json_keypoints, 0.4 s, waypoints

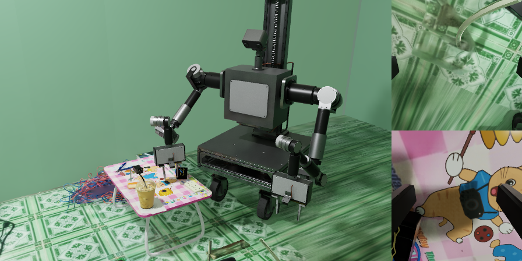R 545 -212 50, -2 2 -100, 82 -57 -3, 57. L 545 418 71, 4 0 -100, 0 -100 0, 82. Base. Camera 1754 856 882, -75 -56 -34, -60 80 0
{"right": {"points": [548.2, -214.2, 169.6, 513.6, -190.1, 50.7, 577.3, -234.2, 48.5]}, "left": {"points": [540.0, 417.5, 190.8, 545.2, 367.1, 70.7, 544.8, 469.0, 71.1]}, "base": [0.0, 0.0, 0.000]}

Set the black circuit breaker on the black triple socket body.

{"right": {"points": [557.2, -371.8, 170.8, 521.1, -352.2, 51.5, 590.5, -388.3, 50.2]}, "left": {"points": [539.9, 418.3, 191.0, 545.3, 368.1, 70.9, 544.7, 469.9, 71.4]}, "base": [0.0, 0.0, -0.001]}
